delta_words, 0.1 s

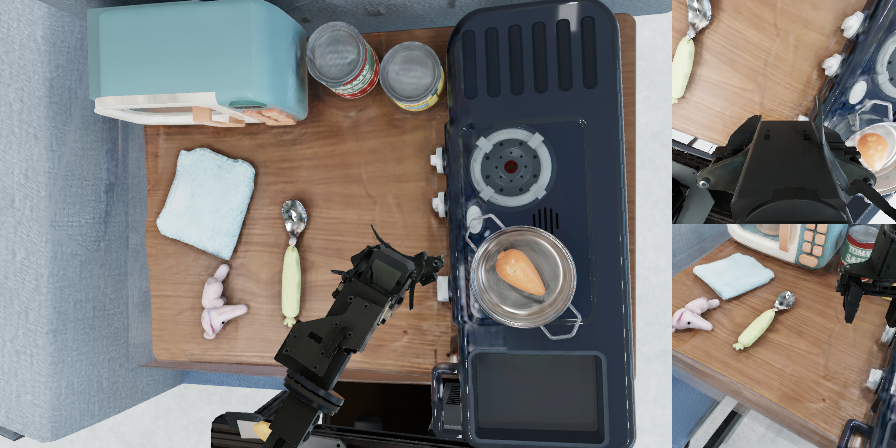R -106 646 -65, 0 100 0, 90 0 43, 42. Camera 750, -26 97 -1, 97 26 0

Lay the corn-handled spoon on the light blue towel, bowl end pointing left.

R left 37 down 8 cw 4 open 1
